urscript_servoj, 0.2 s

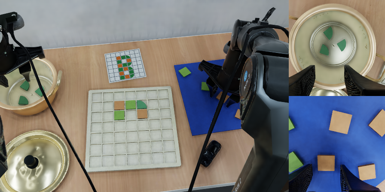R joints -20 111 -66 0 53 31, 324 -250 19, -2 0 -100, -73 -68 1, 44. L joints 11 106 -83 1 67 -1, 372 244 117, 10 3 -99, 24 -97 0, 44. Camera -31 -5 655, 51 -6 -86, -11 -99 0
servoj([-0.3405, 1.9287, -1.1556, 0.0036, 0.9185, 0.5405]) # right
rq_move(142) # right
servoj([0.1947, 1.8459, -1.4526, 0.0230, 1.1702, -0.0237]) # left
rq_move(142) # left

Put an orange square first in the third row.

servoj([-0.3455, 1.9419, -1.1661, 0.0026, 0.9113, 0.5310]) # right
rq_move(139) # right
rq_move(141) # left
